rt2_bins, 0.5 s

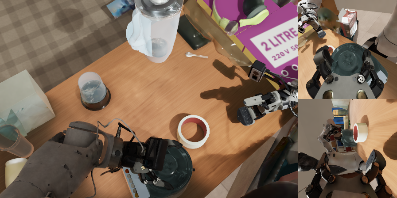R 342 -336 102, 27 95 -16, -5 -15 -99, 119. L 301 -89 127, -57 -75 -34, -73 65 -19, 95. Camera 205 45 847, 37 -21 -90, -50 -87 0

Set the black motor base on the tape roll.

0 128 128 128 128 128 128 0 128 128 129 128 128 128 194
